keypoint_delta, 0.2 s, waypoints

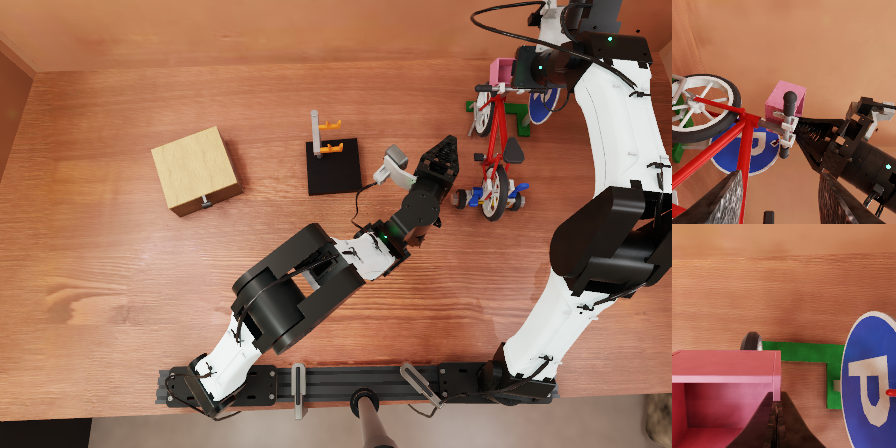R 343 590 498, 4 80 60, 100 -1 -4, 3. L 191 616 352, 45 -3 89, -3 -100 -2, 39. Camera 786, -2 95 32, 100 2 0

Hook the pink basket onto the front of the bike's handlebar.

R500501502505500499496500499 L500500500500495500500504500
